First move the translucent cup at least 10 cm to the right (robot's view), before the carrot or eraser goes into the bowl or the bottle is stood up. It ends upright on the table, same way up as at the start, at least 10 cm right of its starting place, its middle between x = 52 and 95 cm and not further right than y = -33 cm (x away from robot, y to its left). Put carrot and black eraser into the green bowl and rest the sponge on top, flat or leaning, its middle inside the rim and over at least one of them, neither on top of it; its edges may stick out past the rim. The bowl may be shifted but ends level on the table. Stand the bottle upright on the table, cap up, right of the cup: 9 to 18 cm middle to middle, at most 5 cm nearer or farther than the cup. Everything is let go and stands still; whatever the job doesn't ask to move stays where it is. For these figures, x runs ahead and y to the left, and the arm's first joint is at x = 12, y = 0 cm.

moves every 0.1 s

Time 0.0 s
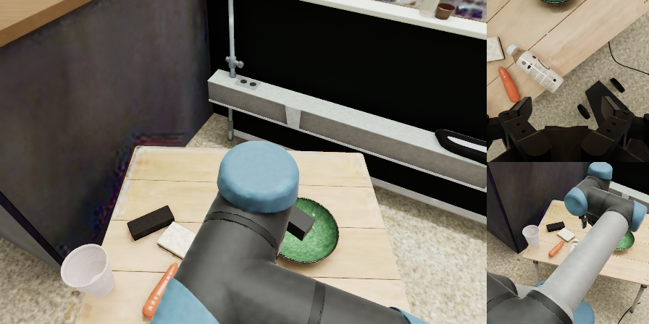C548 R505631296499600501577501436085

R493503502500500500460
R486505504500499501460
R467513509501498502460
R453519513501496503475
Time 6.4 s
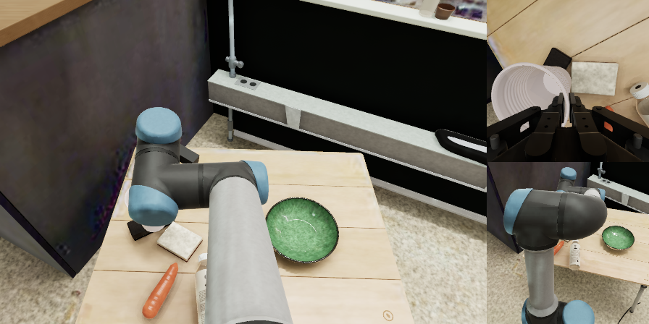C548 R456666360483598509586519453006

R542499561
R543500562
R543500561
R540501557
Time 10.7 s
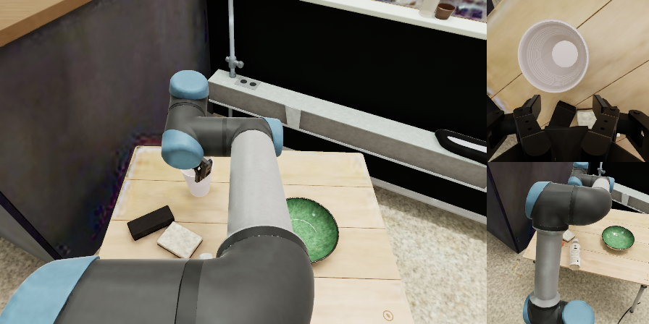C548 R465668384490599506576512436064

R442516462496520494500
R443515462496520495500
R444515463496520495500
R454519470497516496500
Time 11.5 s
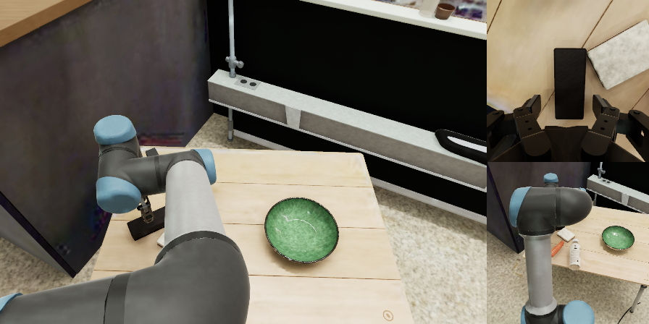C548 R438687366500600500551501414064

R498530499
R499515499
R499507499
R499502499
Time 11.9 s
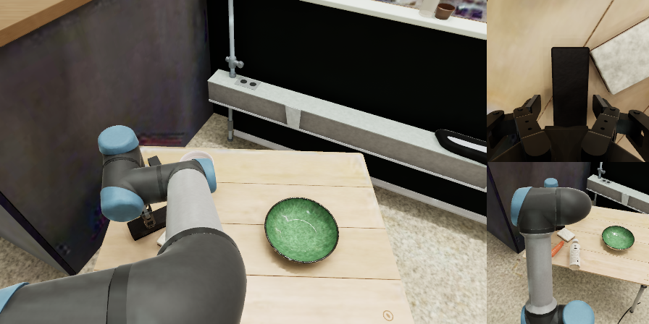C548 R438692366500600500551501414064

R499502499
R499502499
R499502499
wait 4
R497500497
R495500493
R494504493
R496507495
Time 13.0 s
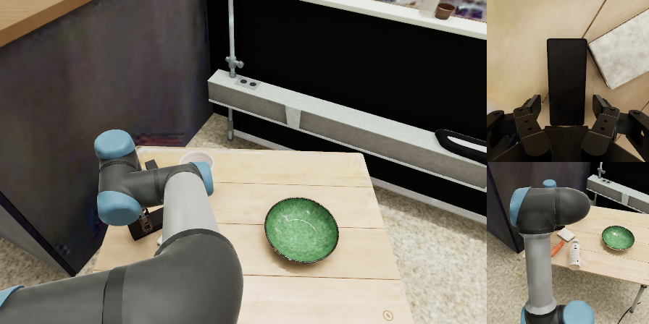C548 R436694364500600500551500414064

R498512499
R500517499
R500519500
R500517500
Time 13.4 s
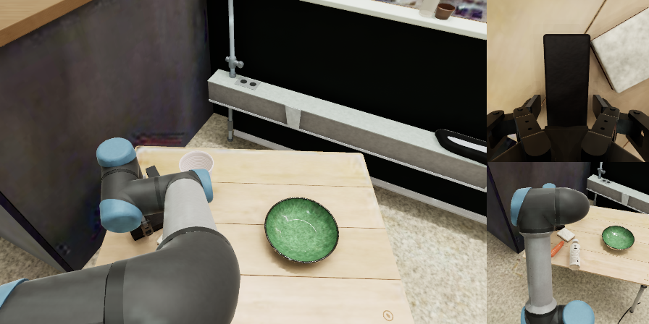C548 R436700364500600500551500414064

R500512500
R501508500
R501504500499500500460
R501502500499500500460
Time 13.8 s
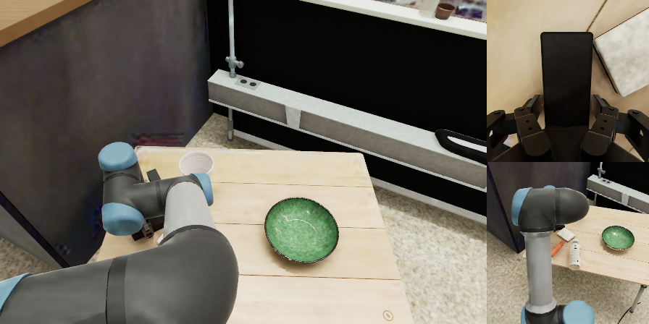C548 R436703364500600500551500414055

R500500500500500500460
R500499500500500500460
R501498501500500500460
R501498501501500500460
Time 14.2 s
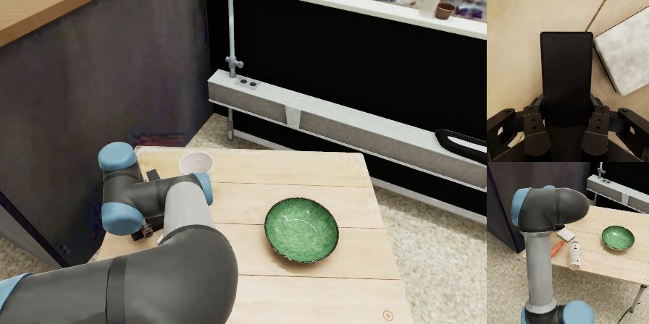C548 R436703364500600499551499414048

R501498501
R501498501
R501498501
R501498501
R501498501
R501498501
R500498500
R500498500
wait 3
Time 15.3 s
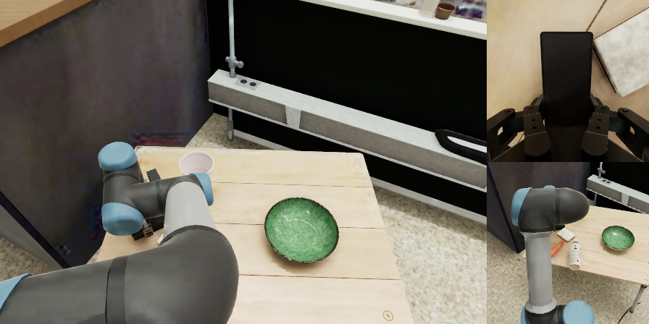C548 R436702364500600500551500414048

hold
R500490500
R500482500
R504466500
R507456500500499500490
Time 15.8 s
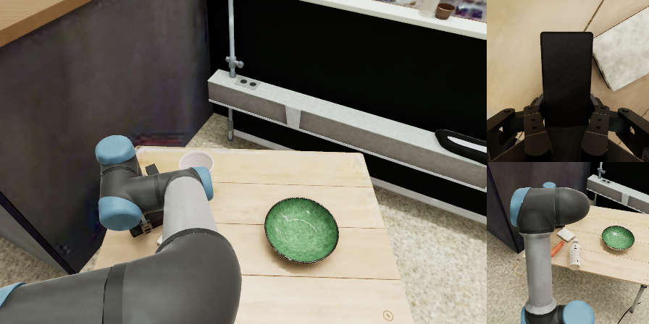C548 R437695363500600500551500414048

R525463499500496500490
R540477498500493500490
R561491496500490500490
R569494495500489500490
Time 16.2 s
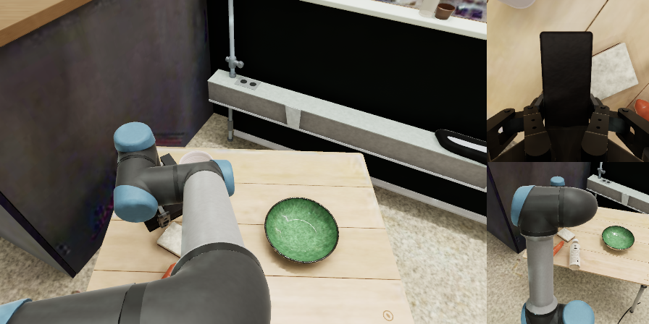C548 R452687362500600499558499419048

R576497493500489500490
R576498493501489500490
R575498493501488500490
R575498494501488500490
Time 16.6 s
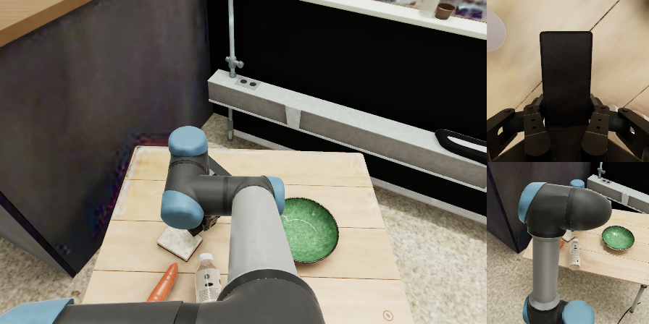C548 R480686359500600500570500428048

R575497494500488500490
R576497493500489500490
R576497493500488500490
R576498493500488500490
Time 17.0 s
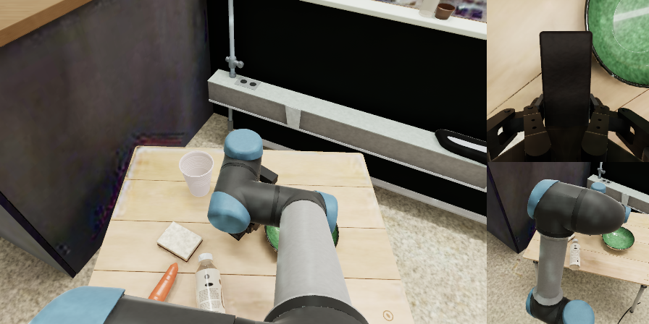C548 R507685357500600500579500439048

R576498493500488500490
R576498493500489500490
R574498493500489500490
R573498493500489500490
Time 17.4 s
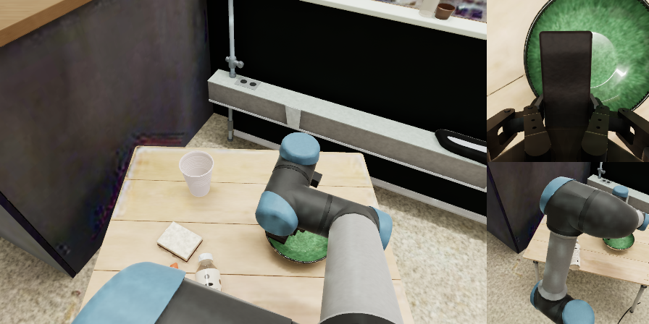C548 R534684354500600500587500451048

R560499495500491500490
R546500496500493500490
R524508498500496500490
R512513499
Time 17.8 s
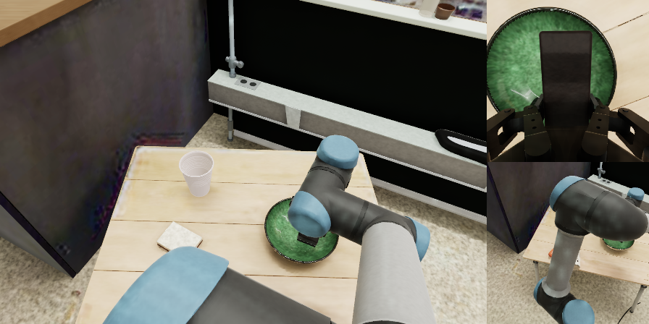C548 R549684352501600500591500458048

R503513501
R501508501
R501504500
R500503500
R500504500
R500503501
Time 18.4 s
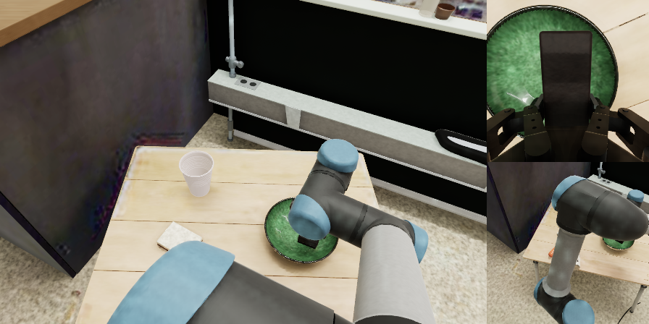C548 R550686352500600500591500459048

R500503500
hold
hold
hold
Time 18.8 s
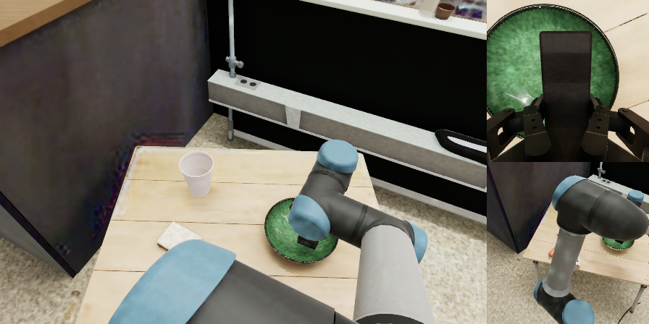C548 R549686352500600500591500459048

hold
R500503501
R501506501
R501513501
R500518500
R500519500
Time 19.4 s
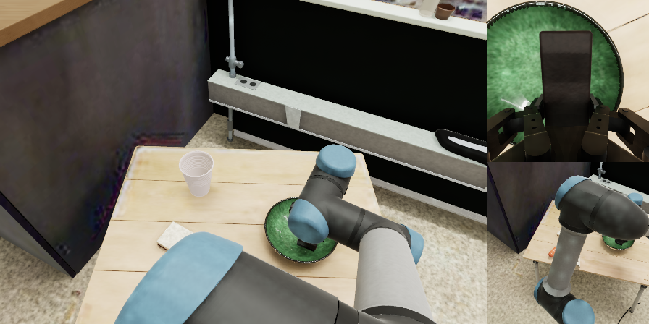C548 R550691353500600500591500459048

R500517499
R500512500
R499508499
R500504499500500501514
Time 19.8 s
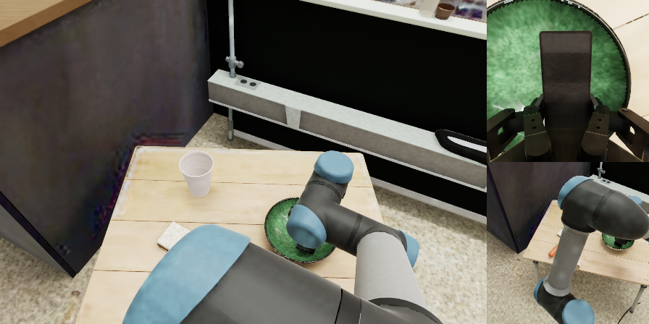C548 R550695353500600500591500459048

R500501499500500501511
R500501500500500501511
R499500500499500500506
hold
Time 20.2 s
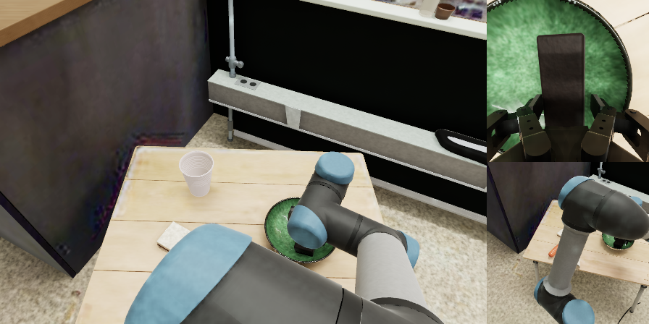C548 R550695353500600499591500459059

hold
hold
hold
R500490500
R500481500
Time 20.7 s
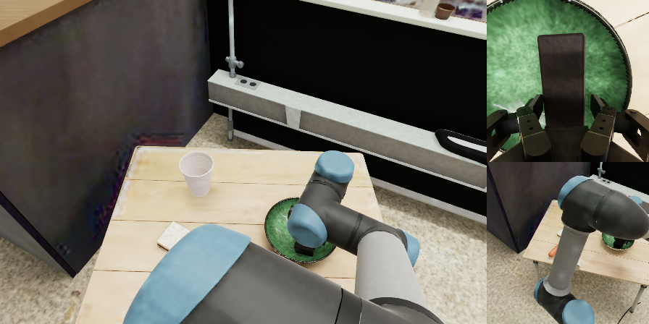C548 R550694352500600499591500459059

R495468498
R489461496
R469469489
R453482483
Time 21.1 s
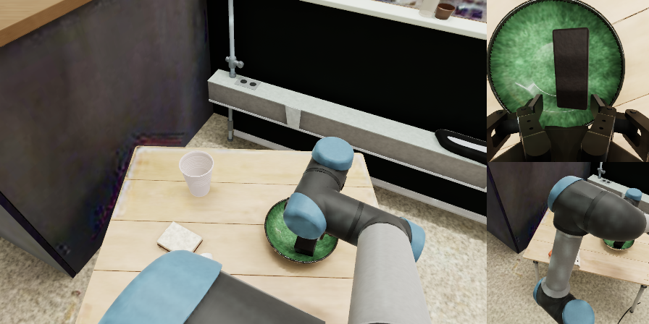C548 R543684350499600499591500459059

R436494476
R430495474
R426496472
R426495472
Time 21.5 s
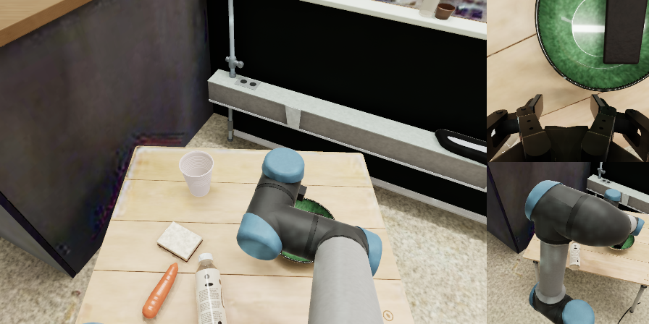C548 R518683341500600499591500459059

R426496472
R426496472501499500500
R426497472
R426496471
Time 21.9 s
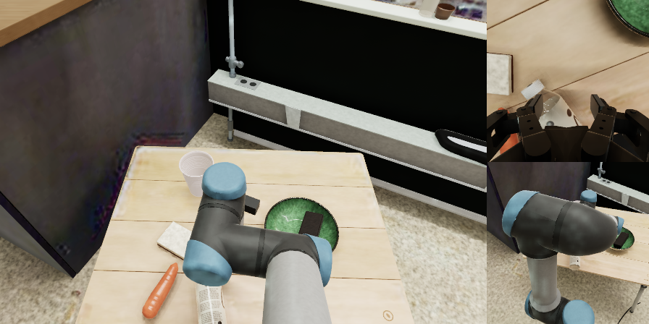C548 R491682331500600499591500459059

R425497471
R425497471
R430497473
R436497475
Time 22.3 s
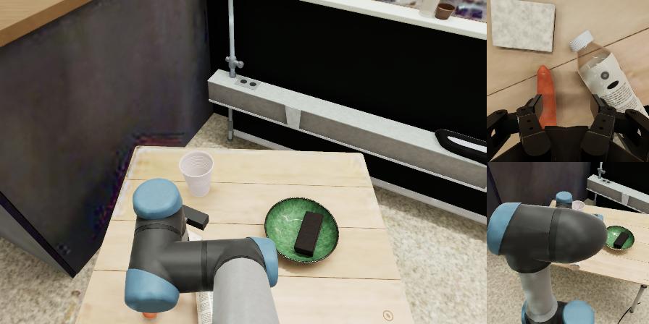C548 R465681321500600499591500459059

R455507481
R469516488
R488523495
R494523497
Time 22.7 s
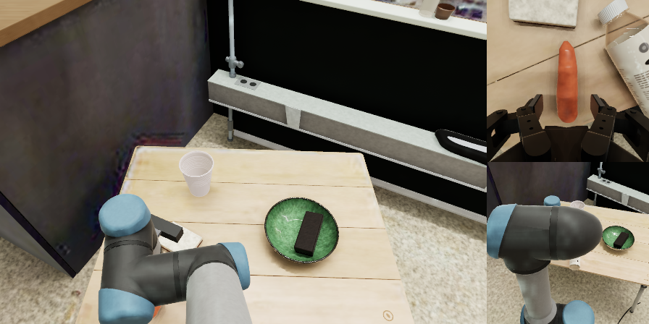C548 R455687317500600500591500459059

R500515498
R500507499
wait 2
R500503499500499500500
R500506498
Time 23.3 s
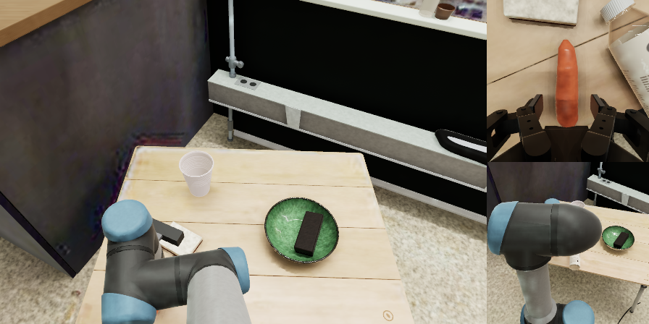C548 R455690317500600500591500460059

R500513498
R500517499
R500521499
R500521499
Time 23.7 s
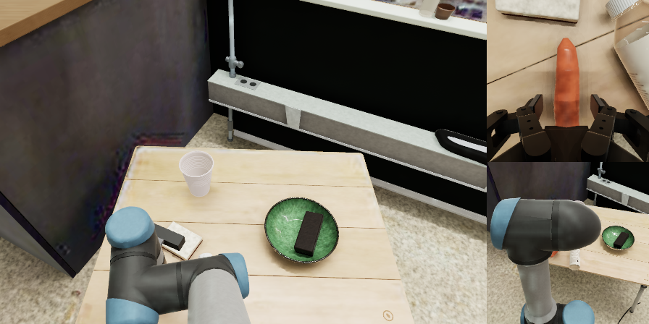C548 R455696317500600500592500460059

R500520499
R500518499
R500513499
R500509498
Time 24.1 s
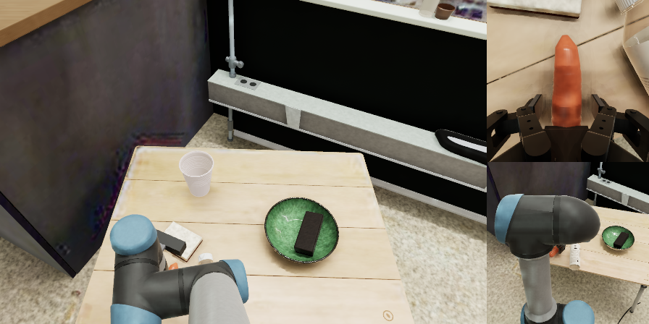C548 R455701317500600500592500460059

R500504499500499500460
R500502499500499500460
R500500499500500500460
R500500499500500500460
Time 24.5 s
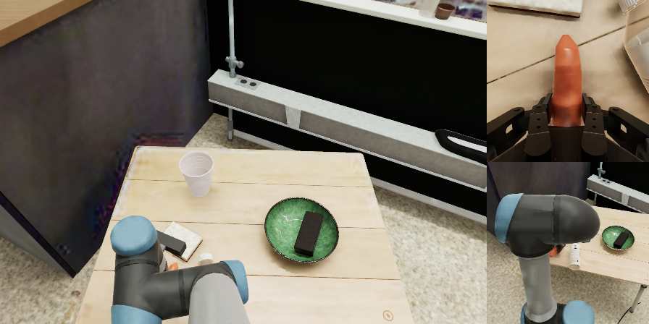C548 R455702317500600500592500461033

R501498498500500500467
R500499499500500500467
R500498499500500500467
hold
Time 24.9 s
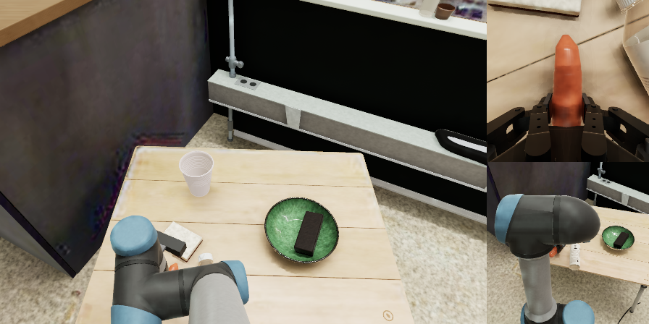C548 R455701317500600500592500461033

hold
R500491500
R500483500
R502463501
R503450502
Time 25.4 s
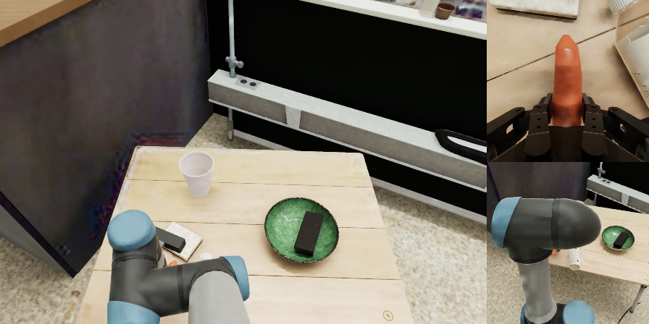C548 R456694317500600499592500461032

R515451509
R525464516
R544481526
R554489532
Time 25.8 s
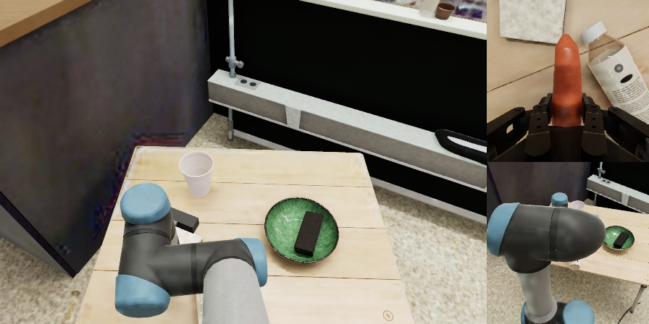C548 R466683323500600499592500461032

R563495536500501500490
R563497537
R564497537
R564498536
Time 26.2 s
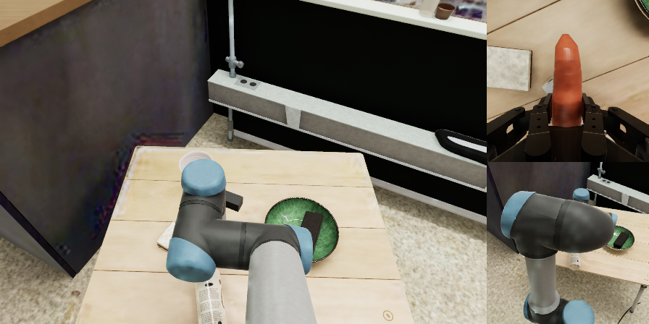C548 R486682334500600499592500460032

R564497536
R564498536500501500490
R564498536
R564499536
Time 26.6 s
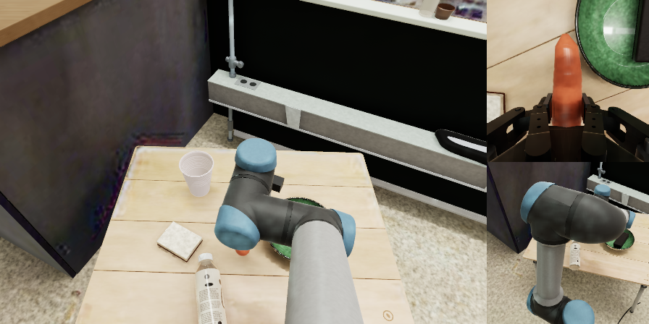C548 R512681348500600500591500459032

R562498535
R560498534
R548499526
R537501520
